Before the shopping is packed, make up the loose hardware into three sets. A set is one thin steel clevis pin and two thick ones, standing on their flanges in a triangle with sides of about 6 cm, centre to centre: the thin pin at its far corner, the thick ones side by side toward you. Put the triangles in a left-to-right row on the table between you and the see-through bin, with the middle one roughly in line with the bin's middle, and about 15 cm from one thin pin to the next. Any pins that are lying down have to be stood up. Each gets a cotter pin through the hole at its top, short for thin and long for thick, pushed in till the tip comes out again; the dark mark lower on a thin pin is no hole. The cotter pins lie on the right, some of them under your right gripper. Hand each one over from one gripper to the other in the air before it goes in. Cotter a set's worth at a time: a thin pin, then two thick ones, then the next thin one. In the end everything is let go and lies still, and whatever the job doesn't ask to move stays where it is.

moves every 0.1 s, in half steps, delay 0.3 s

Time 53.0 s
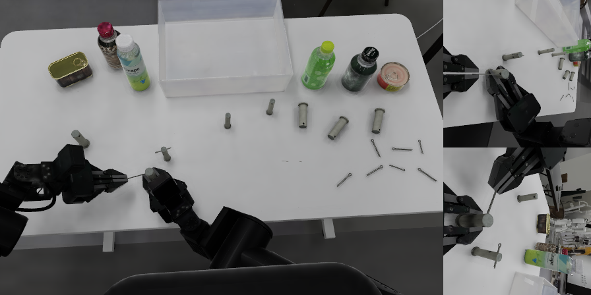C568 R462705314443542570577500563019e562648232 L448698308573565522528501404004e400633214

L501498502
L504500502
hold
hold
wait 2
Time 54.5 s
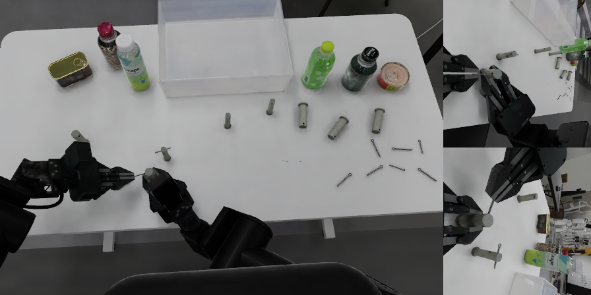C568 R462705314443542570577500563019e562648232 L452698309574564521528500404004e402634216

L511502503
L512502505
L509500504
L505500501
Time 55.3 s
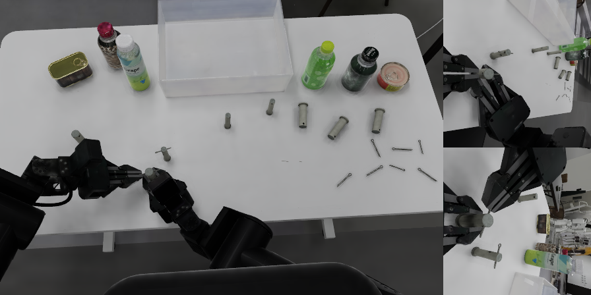C568 R462705314443542570577500563019e562648232 L456698310574564521528500404004e403635217

R499502498500500500518 L498502501500500500514
R499502498500500500518 L498502501500500500514
R500500500500500500516 L500500500500500500511
R500492504501500502505
R500492504
R500496504
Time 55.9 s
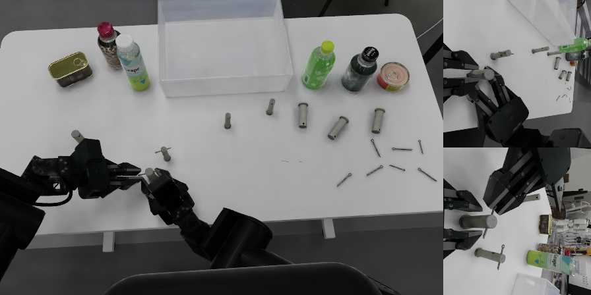C568 R462707313443543570577499564034e562649232 L456698310574564522528500404015e403635217

R500496504
R513486487 L499500498
R527476470 L496500498
R539460451 L493500497
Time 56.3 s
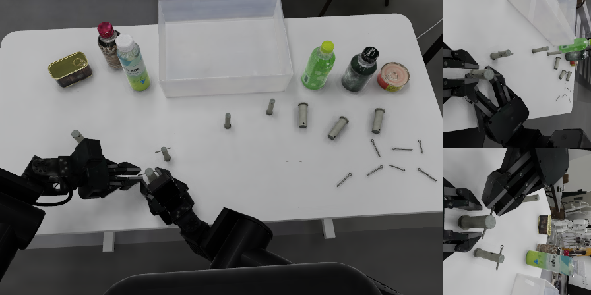C568 R462706313442543570577500564036e563649232 L456698310574564522528500404016e403635217

R541444443 L492498498
R542440457501498497500 L489498497
R545448473502496492500e566486501 L489498497
R554466501508494474500e555482523 L489498497
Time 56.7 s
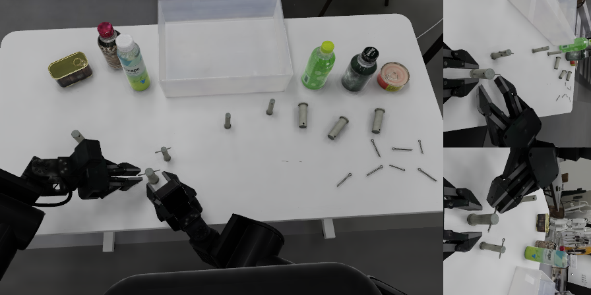C568 R468700307443543570578499563036e571649229 L456698310574564522528500404016e403635217

R561484517515492459500 L489498497
R573488529518490452500 L489496497
R583494534515488447500 L489496497
R589496540514486445500 L491494496
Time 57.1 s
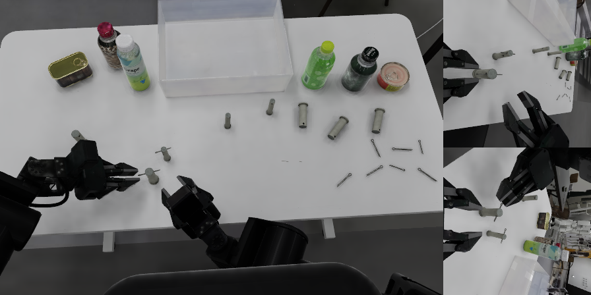C568 R479693304448548570575487565036e584646229 L454697310574564522528500404016e402635216

R587494541512484446500 L492492498
R588496538508484444500 L492490498
R586494539508482444500 L492490498
R586494539507480445500 L493490497
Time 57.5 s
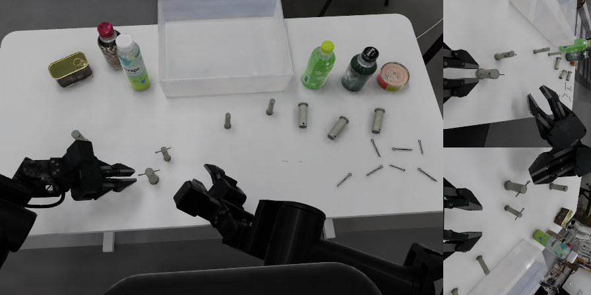C568 R494692310460557571561458568036e591641238 L453697309574564522528500404016e401634216

R592498541504480444500 L493488497
R589496540500478444500 L492486498
R590496542498476445500 L492486498
R594494544498474445500 L492486498
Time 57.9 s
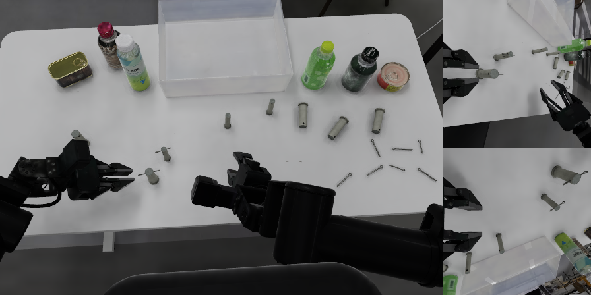C568 R513693317477568570530437571036e596632250 L452695309574564522528500404016e400633215

R598498544495476445500 L492486498
R598498544492474444500 L492486498
R597496545491472445500 L492488498
R599494546489472446500 L492490498
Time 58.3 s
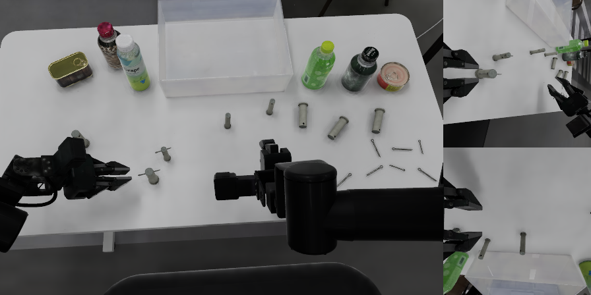C568 R532694325495576564488436576036e598613267 L451692309574564522528500404016e399632214

R602496546487472447500 L492490498
R600496547483472447500 L495490499
R602494546481472448500 L495492499
R597492545481474456500 L495492499
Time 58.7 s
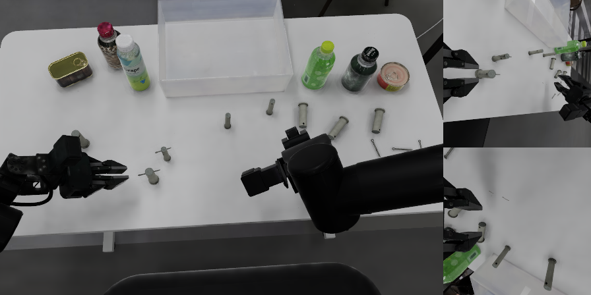C568 R551694332512581557452454575036e595593278 L450689308574564522528500404016e398631214

R591494539480478458500 L495494499
R571494532485482467500 L495494499
R552494525488486477500e492488502 L496496498
R530498512494494490500e506498499 L496498498
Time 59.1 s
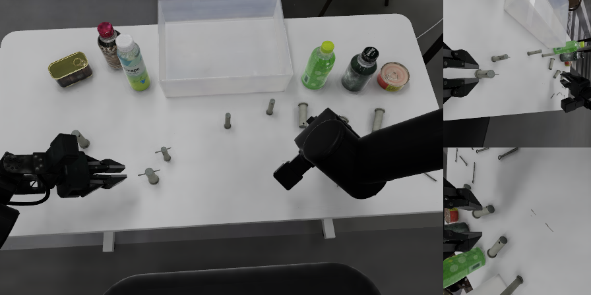C568 R569695339528583548428485568036e588579283 L450687308574564522528500404016e397630213

R515500505
R504500500
hold
hold
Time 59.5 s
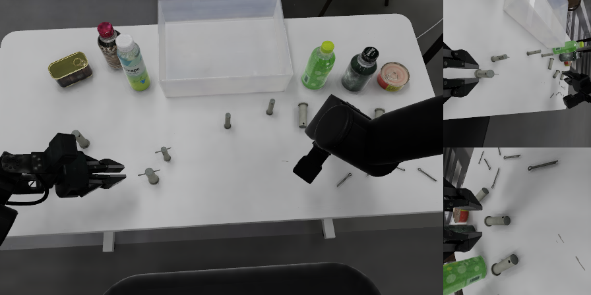C568 R577694343535582545422499562036e586576284 L450686308574564522528500404016e396630213

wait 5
R502522503
R504544507
R506560506
R504562507
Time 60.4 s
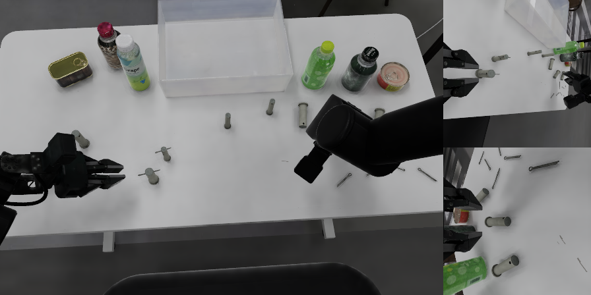C568 R577694343535582545422499563036e586577284 L449686308574564522528500404016e396630213

R503550505
R500536504
R498518504500500500464
R497506502500500500464e507514496
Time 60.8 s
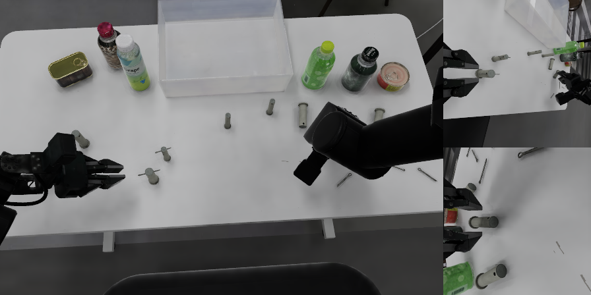C568 R579705345535582545422500562036e584585284 L449686308574564522528500404016e396630213

R496500500500500500476e507508496
R498502501500500500482
R498500501500500500482
R498500501500500500482
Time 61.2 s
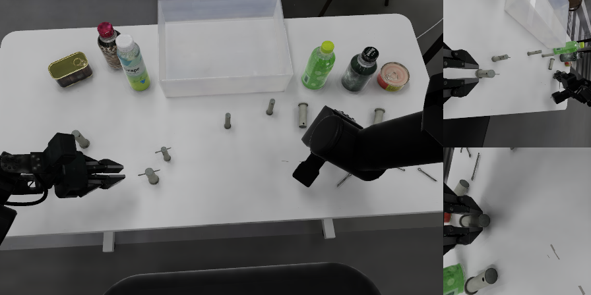C568 R579708345536582545422500562019e583589283 L449686308574564522528500404016e396630213

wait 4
R499478498
R497456499
R493444504508506505490
R489446502512512512490
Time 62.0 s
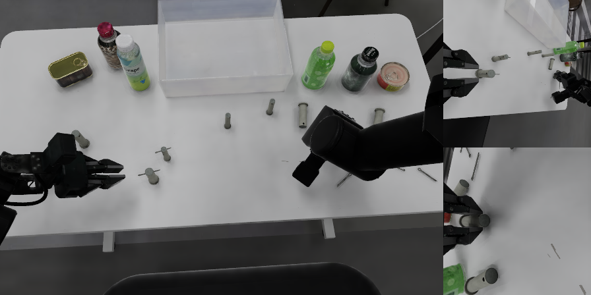C568 R579708345536582545422500562019e584589283 L449686308574564522528500404016e396630213

R475456494519522524490
R465458493525530534490
R452468486525532539490
R448474482524532540490
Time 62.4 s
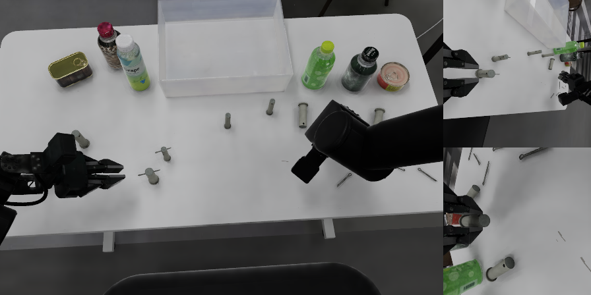C568 R578700344535582546424495565019e587583283 L449686308574564522528500404016e396630213

R433484477523532542490
R425490475521532543490e527576468
R412500469519532544490
R409506468518532545490
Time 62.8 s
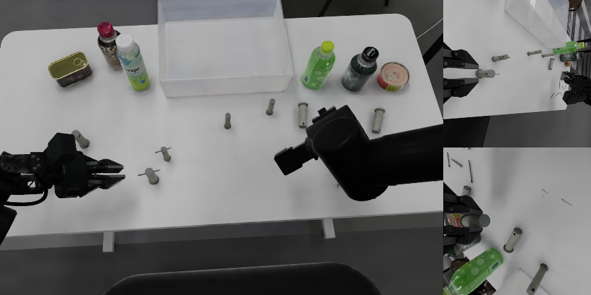C568 R569692342524579556449462577019e597587278 L449686308574564522528500404016e396630213

R406510463516532546490
R410508465514532547490
R406510463511530549490
R407508465511530549490
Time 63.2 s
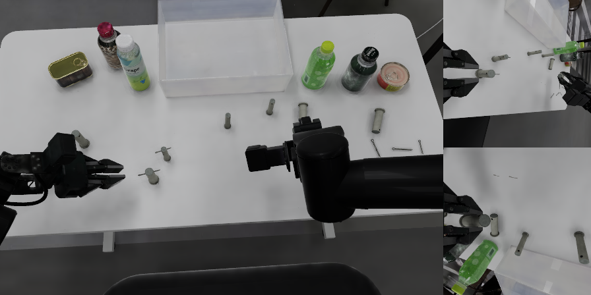C568 R552691337514576563482439577019e599605271 L449686308574564522528500404016e396630213

R409510464509530550490
R410510463507530551490
R410510463506530552490
R411510464506528552490
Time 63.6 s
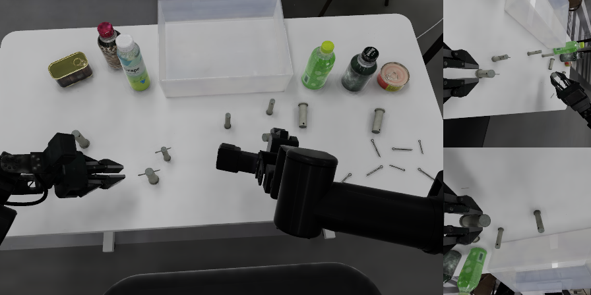C568 R534692332503572570520431570019e594626258 L449686308574564522528500404016e396630213

R414510465503528552490
R416512464502528550490
R412510466501526553490
R414512465499524554490
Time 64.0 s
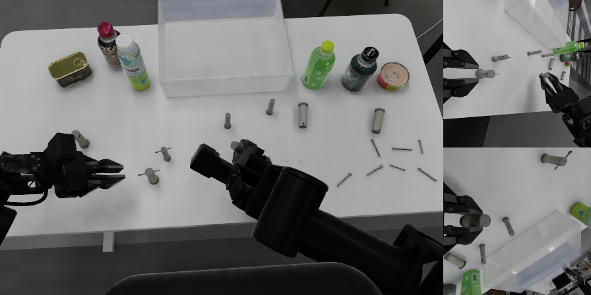C568 R515692325491566574556442559019e583642241 L449686308574564522528500404016e396630213

R421512468498522552490
R421512468496522551490e461512451
R434516472495518543490e471506471
R443516478498512532490
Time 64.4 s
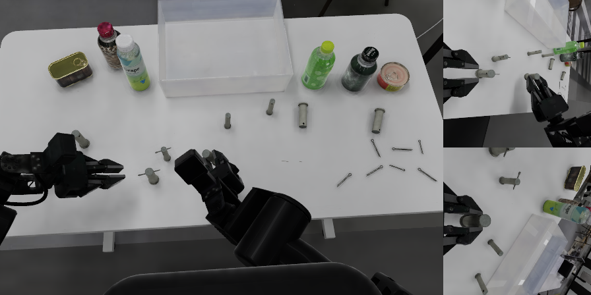C568 R497693319480559578583468545019e572649226 L449686308574564522528500404016e396630213

R450528479497508523490
R453536479499506517490
R474534488498502508490e495498515
R488524491e509498527
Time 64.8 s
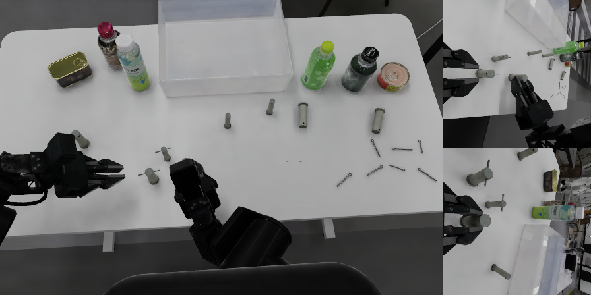C568 R485696315474554580593492536019e566651219 L449686308574564522528500404016e396630213

R499508505
R495502503
R497500502501500502516
R496496500501500502516e507498512
